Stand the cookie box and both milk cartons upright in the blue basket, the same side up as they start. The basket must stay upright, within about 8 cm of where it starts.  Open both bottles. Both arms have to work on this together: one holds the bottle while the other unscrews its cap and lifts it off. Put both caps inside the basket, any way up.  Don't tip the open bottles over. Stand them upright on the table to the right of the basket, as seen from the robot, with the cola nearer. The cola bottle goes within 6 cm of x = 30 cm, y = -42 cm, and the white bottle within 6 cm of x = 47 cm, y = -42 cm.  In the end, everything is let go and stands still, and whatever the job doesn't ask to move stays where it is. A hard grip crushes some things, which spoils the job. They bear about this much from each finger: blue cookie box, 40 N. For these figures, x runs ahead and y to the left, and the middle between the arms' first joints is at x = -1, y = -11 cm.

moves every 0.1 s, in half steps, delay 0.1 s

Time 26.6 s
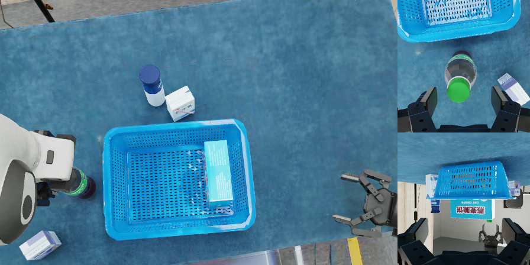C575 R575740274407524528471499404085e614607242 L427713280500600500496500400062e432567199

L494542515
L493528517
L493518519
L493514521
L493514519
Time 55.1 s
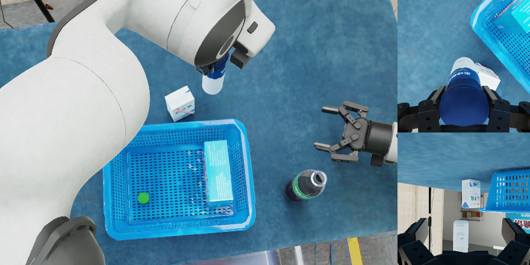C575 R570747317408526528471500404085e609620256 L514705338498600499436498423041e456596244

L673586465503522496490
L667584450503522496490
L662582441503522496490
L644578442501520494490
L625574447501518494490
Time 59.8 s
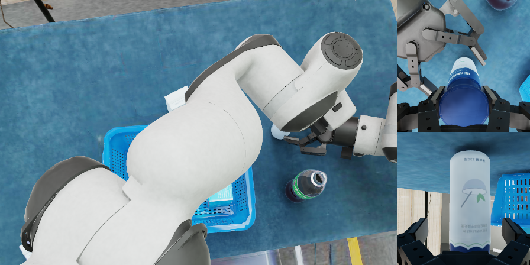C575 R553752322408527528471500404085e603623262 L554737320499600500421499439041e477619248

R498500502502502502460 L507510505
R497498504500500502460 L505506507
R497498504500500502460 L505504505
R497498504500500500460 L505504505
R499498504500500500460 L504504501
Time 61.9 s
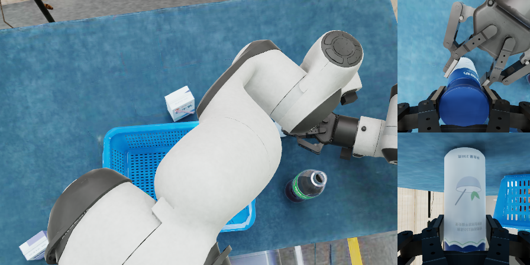C575 R553752322408527529470500405045e604624261 L555738322499600501537501407041e484621244

R496500497 L497490490498338498490
R494500497 L498492488498336498490
R494500497 L498498488498336498490
R494500497 L498496488498336498490
R494500497 L498496486499360496490
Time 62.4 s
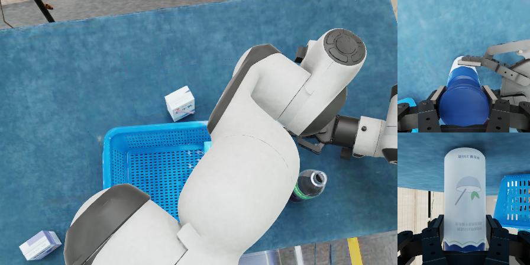C575 R554752322408527529470500405045e604624261 L555736323498600501600502495041e489620239

R494500497 L500496486497384495490
R494500497 L500482486497426495490
R494500497 L500466486497458495490
R494500497 L500448486497478495490
R494500497 L500428486497486495490
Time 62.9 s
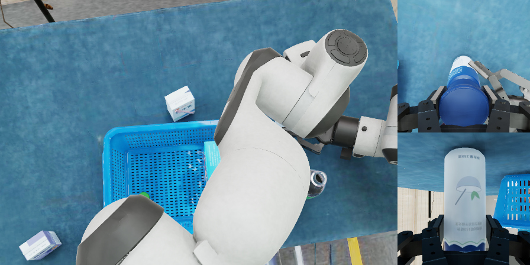C575 R554752322408527529469500405045e604624261 L555735323498600502592501540041e491620236

R494500497 L498418486495488495490
R494500497 L498416486495490495490
R492500497 L498434486497492495490
R492502497 L496454487497492495490
R499502496 L486472484496492497490
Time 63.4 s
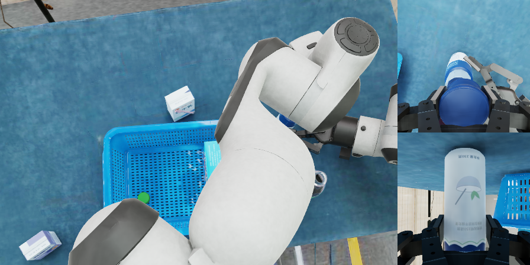C575 R552752323408526529470500405045e604624261 L558726323499600502591500541041e491617234

R507502495 L478484485494492499490
R510502497 L473486488494492499490
R510502497 L473486490494490499490
R510502497 L473486490494492499490
R510502497 L477488489496494499490
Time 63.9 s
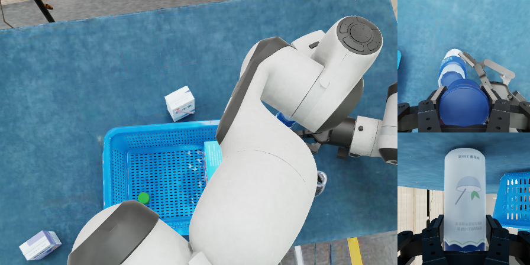C575 R552752322408526529470500405045e604624262 L557725323500600501590499543041e490615234

R510502497 L482492487
R508502497 L490498488
R507502497 L497502493
R504502499 L502506498
L508506501
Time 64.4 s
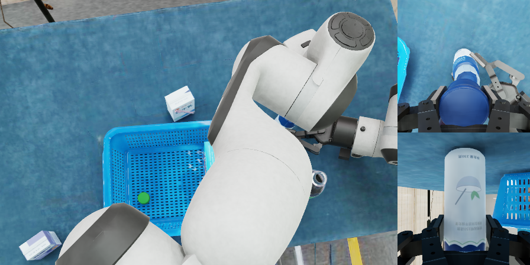C575 R553752322408526529470500405045e604624262 L554723321500600499589501545041e489612233

L508506501
L508504503
L507504505
L505504507
L503504507
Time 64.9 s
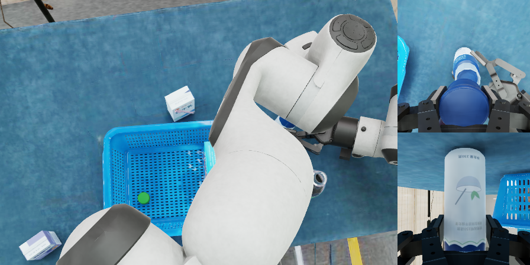C575 R553752322408526529470500405045e604624262 L555723320500600499590500545041e489612233

L501504506
L501504506
L501506504
L501504504
L501504504
L501502504
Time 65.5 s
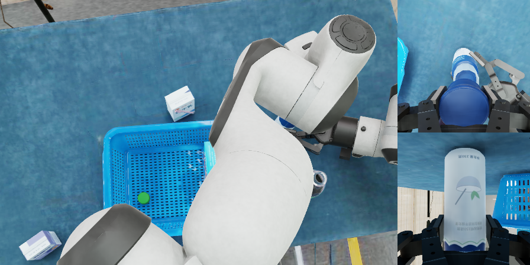C575 R553752322408526529470500405045e604624262 L555724320500600500590500545041e489612233

L501500504
L501498504
L501498504
R498500500500498500540 L499478504500504500490
R498500500500500500540 L498458502
R498500500500500500540 L459452488500524502490
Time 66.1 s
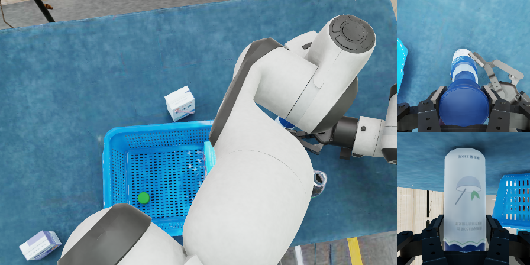C575 R553752322408527528471500404051e604624262 L555723321501600500590499544041e489611233

R498500500500500502534 L417450472498540502490
R498498500500500502521 L364468452497554504490
R500498500500500502509 L322486434497560504490
R519492495 L300500416497562504490
R536488489 L296508402497564504490
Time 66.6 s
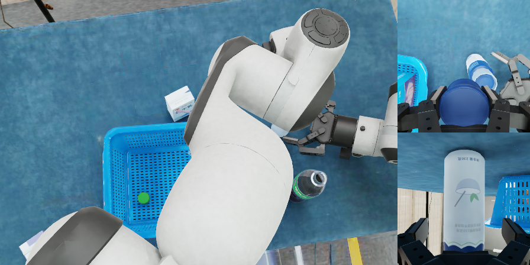C575 R553753322408527528471500404085e604624262 L541720321501600501598499522041e483603232

R559480484 L301510394497566504490
R576470481 L306508391498566502490
R594460479 L312508392498566502490
R604454477499504504500 L313506396500566500490
R596456480499504506500 L317514398500568500490
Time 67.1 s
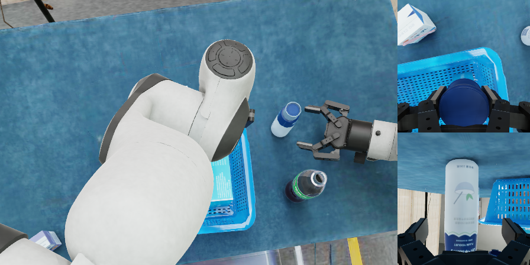C575 R565751318408528527472502404085e606622259 L504726309500600500598500481041e468588229

R580460481497504506500 L318520401500570500490
R548470491497504506500 L332546405500574502490
R523480497497502506500 L345568411500578502490
R506486501 L378602422498580502490
R500486502 L405630432498582502490
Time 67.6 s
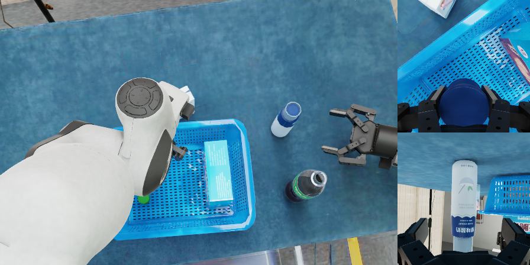C575 R575748315408527529471502404085e610620255 L473737298500600501581500442041e457586233

R502488502 L442652451498566502490
R501488504 L469664465498550502490
R503490505 L492644475498532502490
R503492505 L506618487498520500490
R504494503 L511586496498514500490
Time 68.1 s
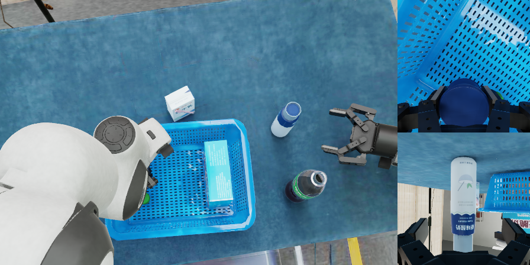C575 R574747315408526528471500404085e610620255 L464762291499600500563500422041e454598247

R502496500 L510562501500512500490
L506536501500510500490
L502518498500510500490
L503506496500510500524
L501500494500510498524
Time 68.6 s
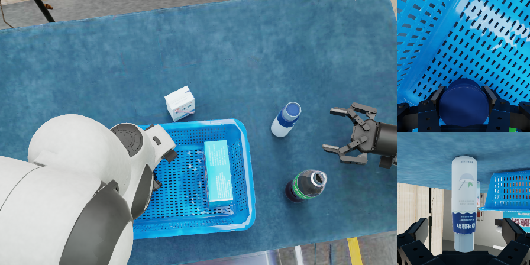C575 R575747315408526528471500404085e610620255 L465770292499600500563500422041e456607253

L501498492500510500524
L501500492498510500519
L499500490498508500507
L497500490
L497500492
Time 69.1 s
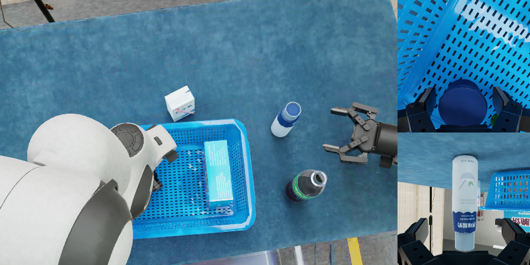C575 R575746316408526528471500404085e610620255 L465770293500600500560500420065e456607253

L497500492
L497500492
L499498494
L501498496
hold
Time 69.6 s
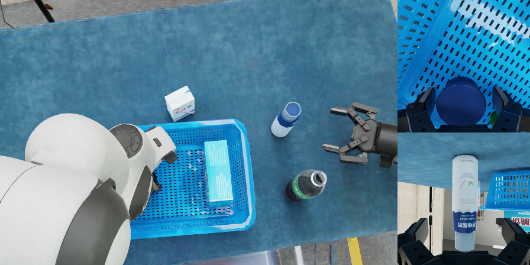C575 R575746316408526528471500404085e610620255 L465770292500600499559500419065e455606253

L500478500
L500460500
L500422502
L502386502
L508348517500502500500
L514322530500506500500
L530326559500510502511
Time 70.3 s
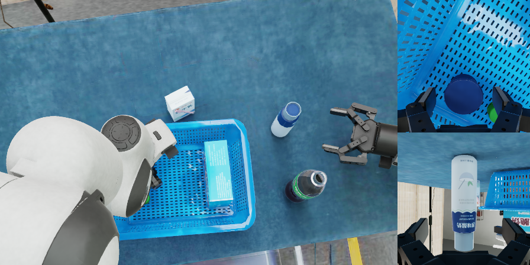C575 R575746315408526528471500404085e610620255 L466759294501600499558499419065e454598247

L543342581500510502511
L559382608500510502511
L572420632500510502500
L577456649500508502500
L580478659499508504500
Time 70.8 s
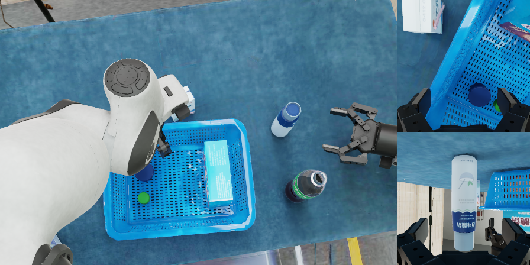C575 R575746315408526528471500404085e610620255 L474733310501600500553499415076e452586236

L575514650499508504500
L571544638499508504500
L553566597499506504500
L535576562
L523558534
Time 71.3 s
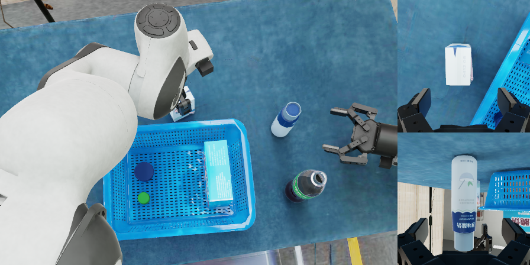C575 R575746315408526528471500404085e610620255 L485735333500600500549500413076e456597245

L517532521
L516506518
L516492518
L514490514
L509496507
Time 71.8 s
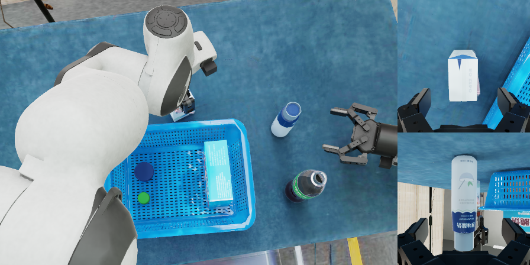C575 R575746315408526528471500404085e610620255 L487739336500600500548500412076e458602249

hold
L497506495
L496506497
L496506497
hold
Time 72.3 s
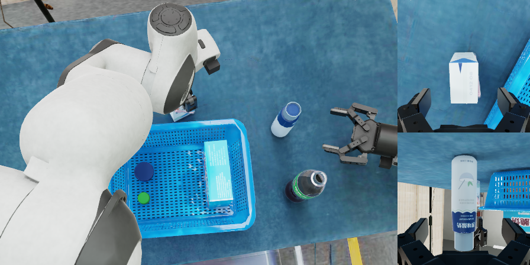C575 R575746315408526528471500404085e610620255 L487739335499600500547500412076e459603249

hold
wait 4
L504516501
L504534499
L504562501
L506582503
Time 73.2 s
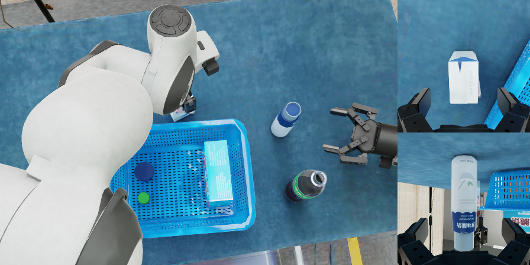C575 R575746315408526528471500404085e610620255 L486742335498600499547500412076e459605250

L507582505
L507574507
L509546507
L511522510
L511504510
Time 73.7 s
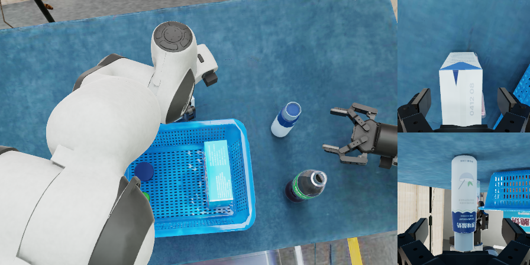C575 R575746315408526528471500404085e610620255 L486754334498600498547500412076e461612254

L509496507
L509494505
L508496501
L506498501501498496460
L504498499501498496460
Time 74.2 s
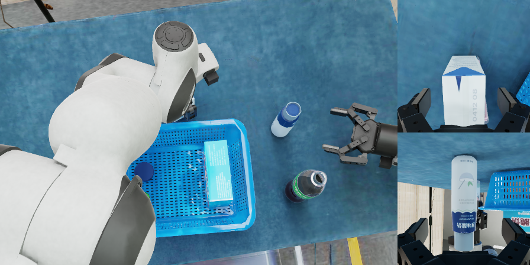C575 R575746315408526528471500404085e610620255 L487754336498600500547500412075e461613254

L500498498501498496460
L498498498500498498460
L496500497500500500460
L497500495500500500462
L497500495500500500462
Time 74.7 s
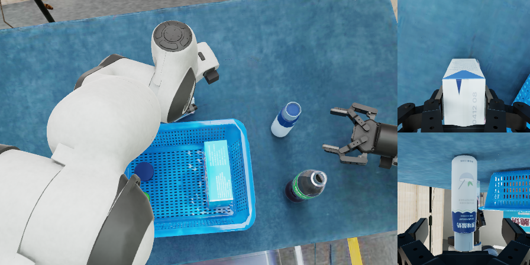C575 R575746315408526528471500404085e610620255 L487754336500600500548500412038e461613254

L497500495500500500462
L497500495
L497500495
L497500495
L497500495
L497500495
L497500495
L499482496
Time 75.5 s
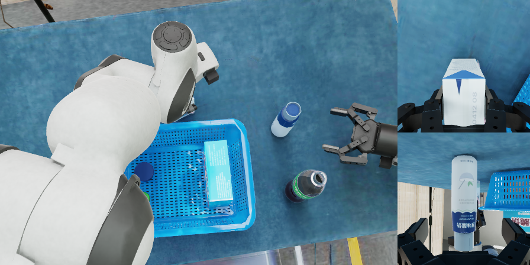C575 R575746315408526528471500404085e610620255 L487754336500600500548500412038e460612254

L499466496
L499432496
L500398498
L502352498498506500490
L501316496498510502490
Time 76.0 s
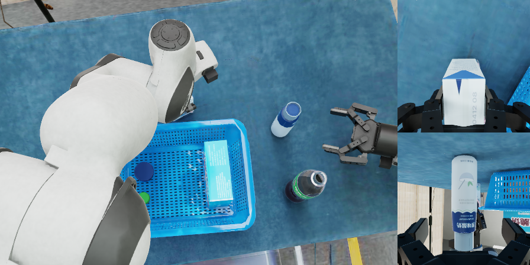C575 R575746315408526528471500404085e610620255 L487749336500600500549500413038e459608252

L497302465498524502490
L491304434500536502490
L485348383499544504490
L481394340499546504490
L478440317499544506490
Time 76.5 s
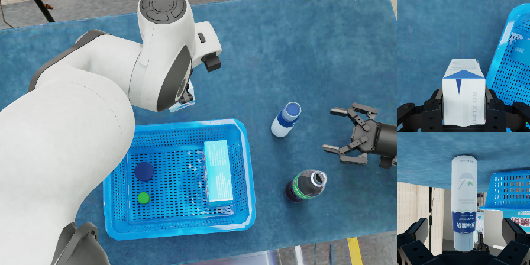C575 R575746315408526528471500404085e610620255 L487718326502600500533499406038e454588237

L477468311501542504490
L480502349503538505490
L484524387504536503490
L488530442506526503490
L497530481506518503490
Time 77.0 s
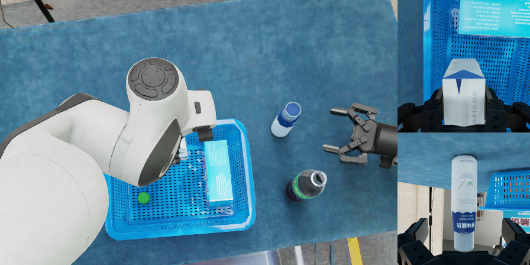C575 R575746315408526528471500404085e610620255 L484721296501600498513498401038e449577223

L501514506506510503490
L507502521504508503490
L508498525504508503490
L508496525504508503490
L508496525504506503490
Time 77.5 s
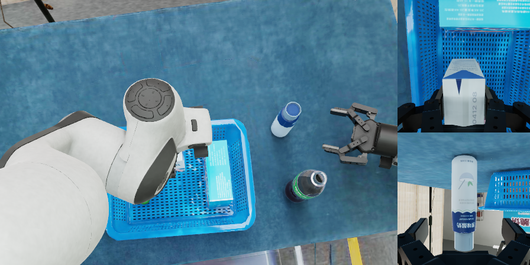C575 R575746315408526528471500404085e610620255 L483723294501600498511498401038e449577223

L508496525504506503490
L509496524504504503490
L509498522
L506500515
L503502507
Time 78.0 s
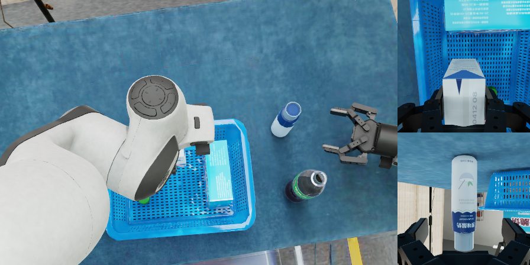C575 R575746315408526528471500404085e610620255 L484722297500600500508500400038e449577224

hold
L499502496
L497498495
L499496496
L498496498
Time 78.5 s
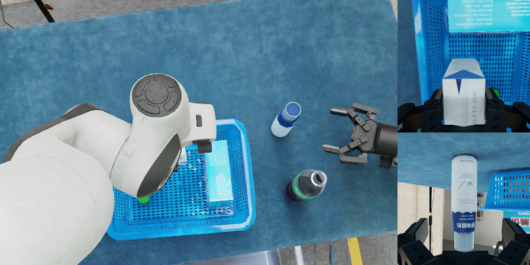C575 R575746315408526528471500404085e610620255 L485723297500600500508500400038e450578225

L498496498
L498496498
L498496498
L498496498
L500496498
L500496498
L500496498
L500496498
L500496498
L500496498
L502516498
L504538499
L504574499
L502612500
L502640502
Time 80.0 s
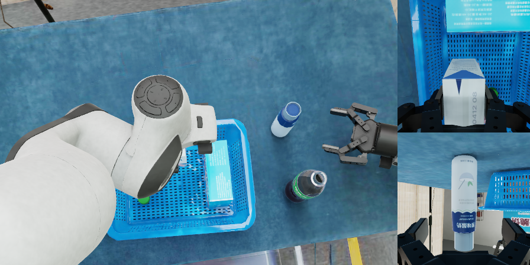C575 R575746315408526528471500404085e610620255 L485726297499600500508500400038e451579226

L501654504
L503638508
L506616513
L508588517
L508568517
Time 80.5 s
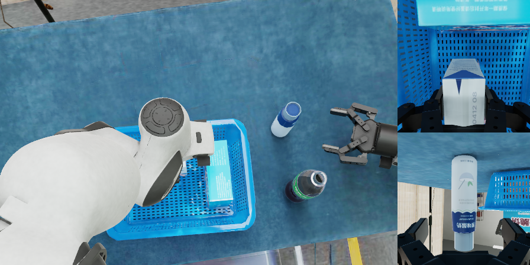C575 R575746315408526528471500404085e610620255 L484748295499600499508499400038e457590239

L506544517
L502530512
L501522510502500498520
L501520508502500498520
L501520508502500498520
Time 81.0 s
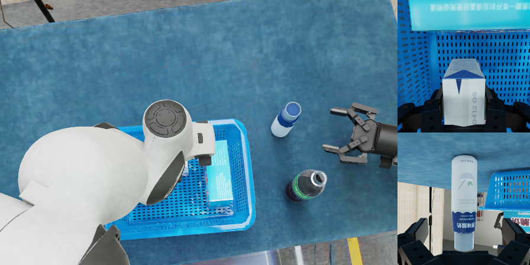C575 R575746315408526528471500404085e610620255 L485751296499600499508499400040e458594242

L499520506502500498516
L499520504
L498520502
L498518502
L500512502
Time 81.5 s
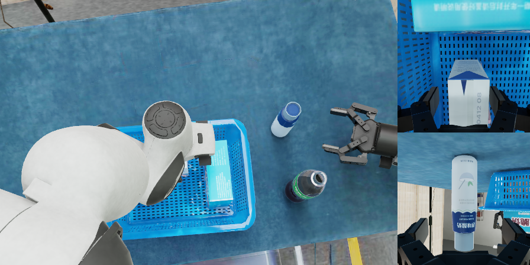C575 R575746315408526528471500404085e610620255 L485752297500600500508500400058e459595243

L500504502
hold
L500494502
L498492500
L498472498
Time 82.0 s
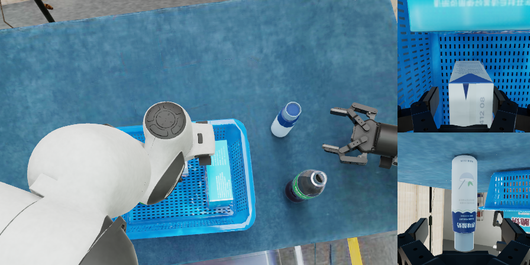C575 R575746315408526528471500404085e610620255 L485754297500600500509500400058e459596244

L499452496
L491408491498510498500
L483368481499518494500
L442352451498538488527
L400350421496552483527
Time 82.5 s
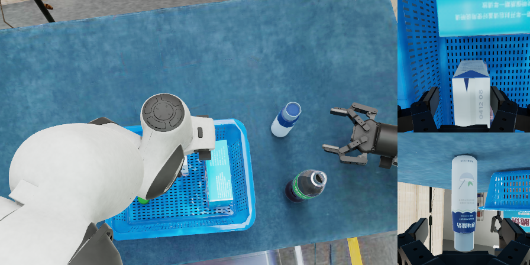C575 R575746315408526528471500404085e610620255 L485744300503600501501501400058e453590239

L357392388495554481527
L331436368494552483515
L325474357494550485500
L331496356494548485500
L342504362494548485500
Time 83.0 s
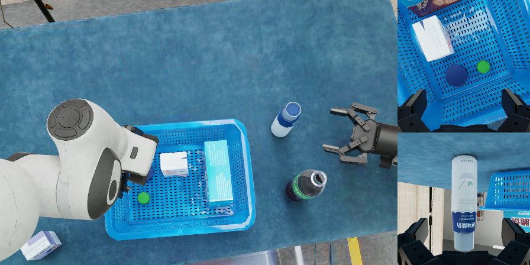C575 R575746315408526528471500404085e610620255 L457732283515599494467500406085e432577226

L345504368494548487500
L349502373492546487500
L351498373490546486500
L352496375490546486500
L350494375488548488500
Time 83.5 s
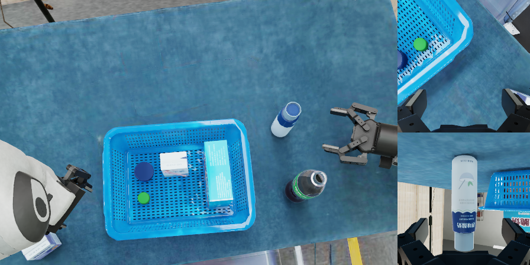C575 R575746315408526528471500404085e610620255 L426735263522596485440501420085e420574219

L363510383487548490500
L380526394485548490500
L428542425489536492500
L472558456491524493500
L505552480493514493500
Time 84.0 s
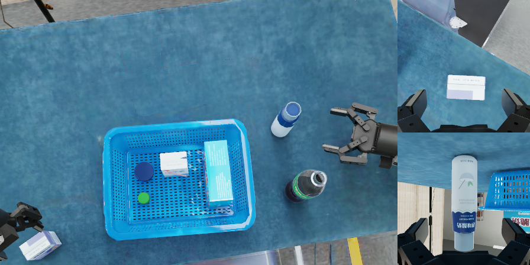C575 R575746315408526528471500404085e610620255 L404738247519595474422499437085e412575216

L515540496497508493500
L514526500497504495500
L508512499
L504506499
L505504497
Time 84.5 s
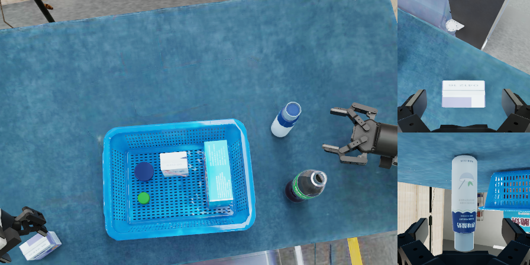C575 R575746315408526528471500404085e610620255 L404743247521594472420500440085e407579221

L505502495
L505502495
L503502494
L503502496
L503502496
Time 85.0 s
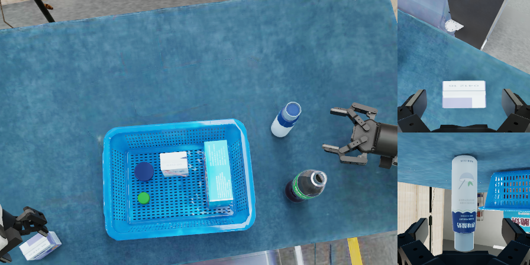C575 R575746315408526528471500404085e610620255 L405743246520594471420499440085e407579221

hold
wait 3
L500516502
L498536502
L498564502
L497588504
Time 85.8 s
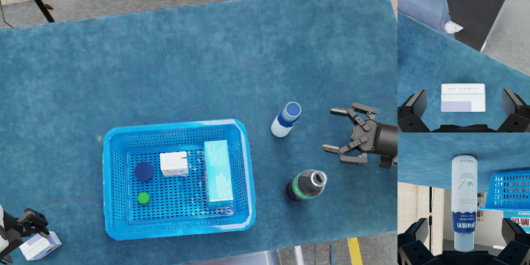C575 R575746315408526528471500404085e610620255 L405746245521593471420499440085e405581224

L499590506
L501582508
L501556510
L500532514
L498512514
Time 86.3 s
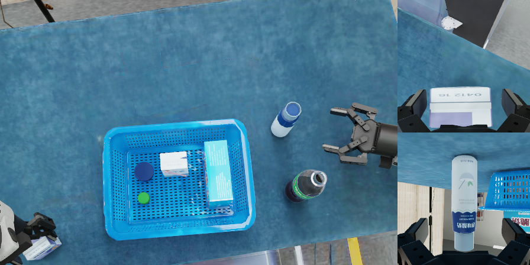C575 R575746315408526528471500404085e610620255 L405758244523593470419500441085e399590233

L496500514
L494496511503498505500
L496496512503498505500
L497496508503498505460
L497496506502498502460
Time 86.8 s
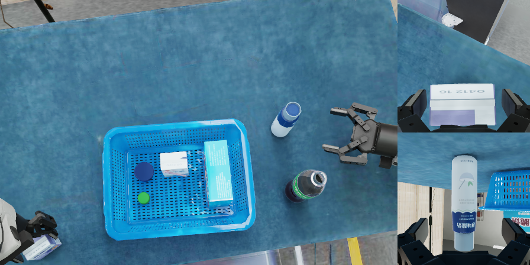C575 R575746315408526528471500404085e610620255 L405759246521593471419500441085e398592234

L500496502500498502460
L500496500500500500460
L500496500500500500460
L500496500500500500460
L500496498500500500460
